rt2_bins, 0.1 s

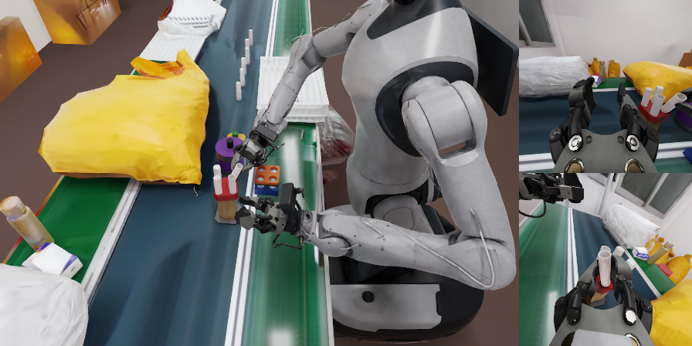R 416 60 206, 42 91 1, 84 -39 38, 20. L 399 254 269, 96 -15 25, -16 -99 -1, 38. Camera 357 755 919, 0 -69 -73, -100 1 0

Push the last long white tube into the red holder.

0 129 127 128 132 135 129 255 128 128 128 128 128 128 173
